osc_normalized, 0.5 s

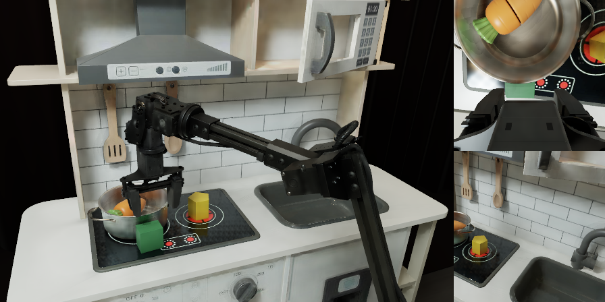R 329 205 80, -1 0 -100, 8 -100 0, 50. Camera -196 334 391, 83 -40 -38, -42 -91 3

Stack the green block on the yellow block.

[-0.030, 0.042, -0.045, 0.008, -0.024, -0.025, -1.00]
